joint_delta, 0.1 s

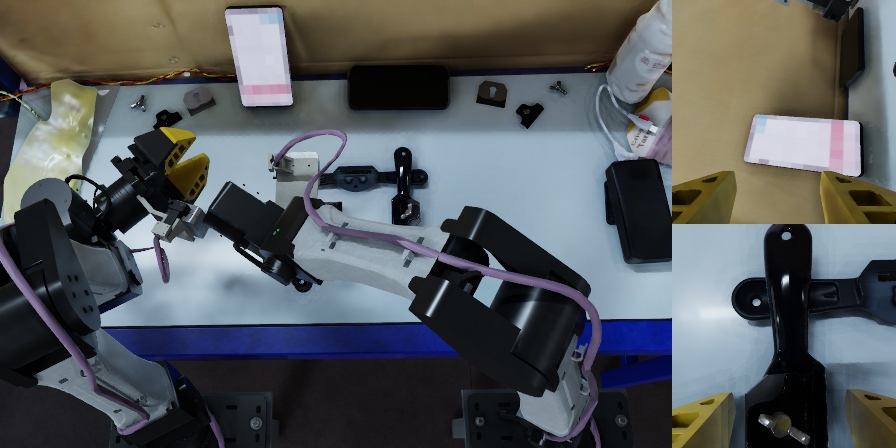R joints 59 113 71 -30 28 55, 276 82 23, 54 -2 -84, 0 -100 3, 57. L joints 26 103 21 79 75 80, 330 216 130, 66 -75 -1, -19 -15 -97, 43. Camera -17 8 838, 33 3 -94, -1 -100 -4

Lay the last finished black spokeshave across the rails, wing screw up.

R507485502480491507501 L500500500500500500501
